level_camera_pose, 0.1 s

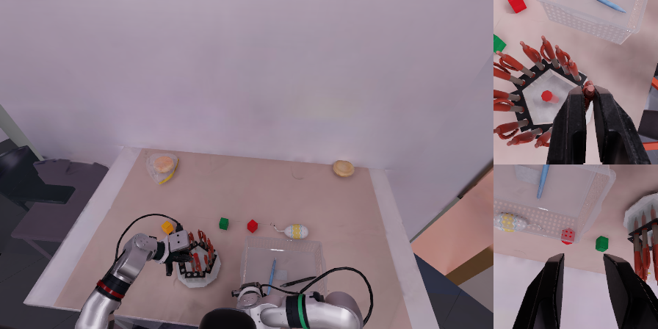R 20 783 258, 3 81 58, -98 13 -14, 31. L -167 782 345, 65 74 18, 28 -2 -96, 7. Camera 991, 1 73 69, 100 -1 0
R505696314503581558402513486031 L458696336565574518528498404007

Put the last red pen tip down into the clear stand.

R505696314503581558402513486032 L459698336565574517527498404000
